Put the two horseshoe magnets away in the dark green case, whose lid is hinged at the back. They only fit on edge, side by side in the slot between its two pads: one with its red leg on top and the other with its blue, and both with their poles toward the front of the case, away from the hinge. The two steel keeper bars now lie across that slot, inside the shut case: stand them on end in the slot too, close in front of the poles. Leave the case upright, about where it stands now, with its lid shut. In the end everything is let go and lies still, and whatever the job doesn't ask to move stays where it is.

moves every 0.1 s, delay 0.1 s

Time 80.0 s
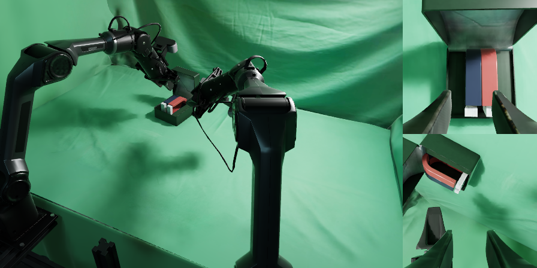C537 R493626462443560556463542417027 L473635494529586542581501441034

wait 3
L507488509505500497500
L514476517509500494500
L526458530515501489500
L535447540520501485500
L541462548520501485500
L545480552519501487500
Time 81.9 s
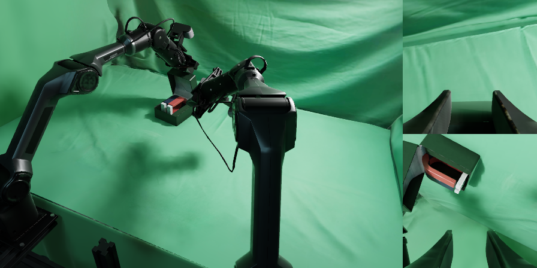C537 R493626462443560556463542417027 L488628508540575552580500439034

L475522466483500512500
L476528466482500513500
L478531473486499511500
L481532479490499509500
L486527486494499505500
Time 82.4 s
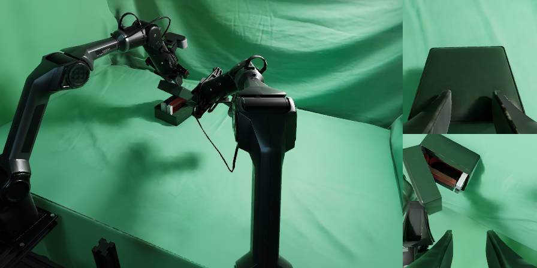C537 R493626462443560556463542417027 L479635497529588537580499439034

L490521490498499503500
L493516495
L495513497
L496512497501499500500
L495512497
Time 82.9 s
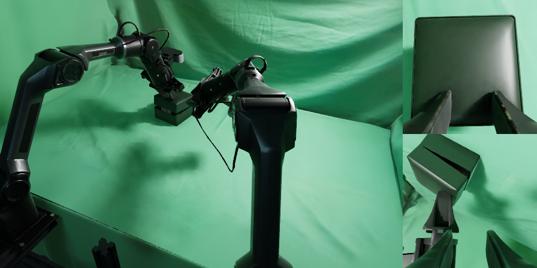C537 R493626462443560556463542417027 L475644491525591532580499440034

L496509498
L497506500501499500500
L498503502
L498503502
L498503502
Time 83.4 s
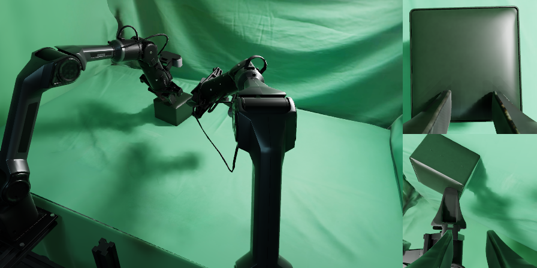C537 R493626462443560556463542417027 L474646490525591532580499440034

L498503502
L498503502
L498503502
L498503501
L498503501
L498503501
L499502501
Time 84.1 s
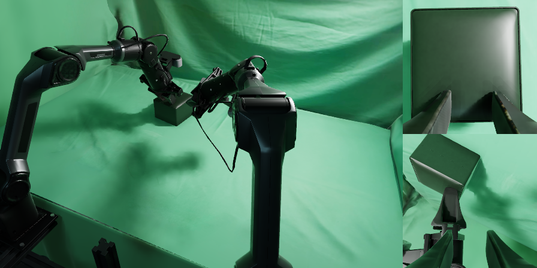C537 R493626462443560556463542417027 L474646490525591533580499440034

L499502501
L499502501
L499502501
L499502501
hold
R506495493500502501540 L500493499499500501500
R512489486500503502540 L500485497498501501500
R510487473500502501527 L491480488499500501536
R509485465501501500508 L483475479501500500536
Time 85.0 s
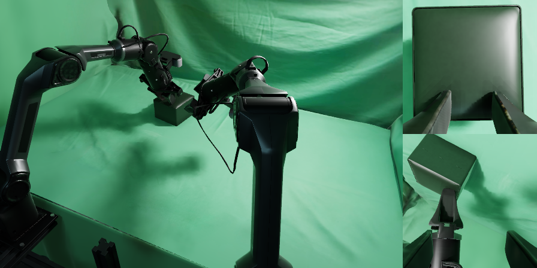C537 R495626459443560556462541417064 L474645490523592531580500440041

R506486463 L476473469502500499522
R506488464501499499500 L473473463502500498500
R505491475 L475475464502500497500
R504494485 L479478467502500497500
R502497492 L489483479502501497500
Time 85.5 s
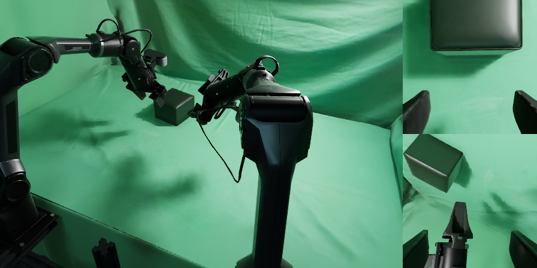C537 R497621447444560557463543418069 L462639477521593531580501441070

R501499495 L498487489502501497500
R501499496 L503489496502501497500
R500498496 L505490497502501497500
R500498496 L505490498502501497500
R500498498 L505490498502501497500
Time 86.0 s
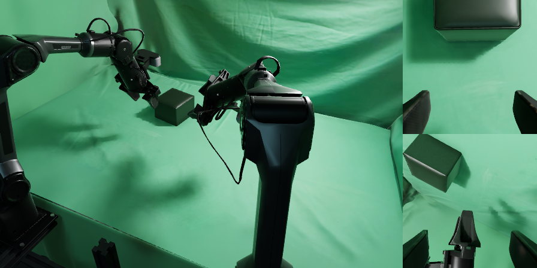C537 R497620445444560557463543418069 L459637473522592531581501441070

L504492498
L503495498
L502498499
hold
hold
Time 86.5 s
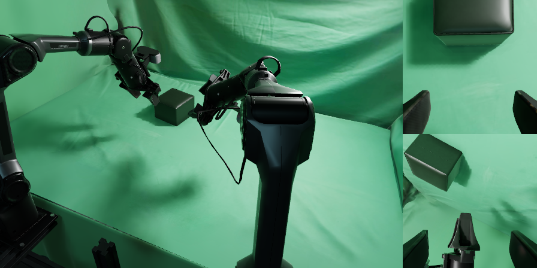C537 R497620445444560557463543418069 L460635473524591533580501440070

hold
hold
hold
hold
hold
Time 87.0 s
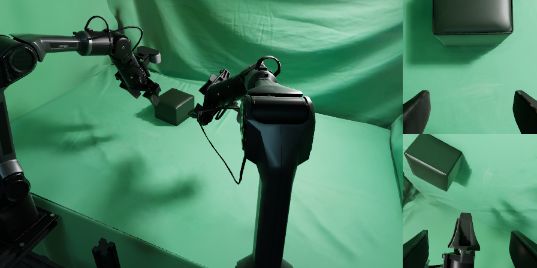C537 R497620445444560557463543418069 L460635473524591533580500440070

hold
hold
hold
hold
hold
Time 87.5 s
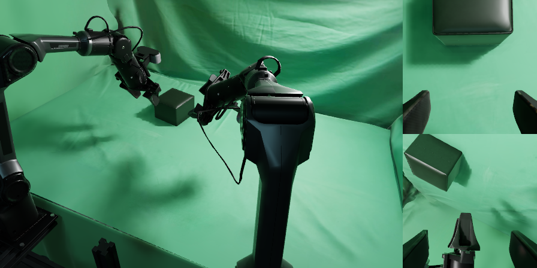C537 R497620445444560557463543418069 L460635473524591533580500440070

done
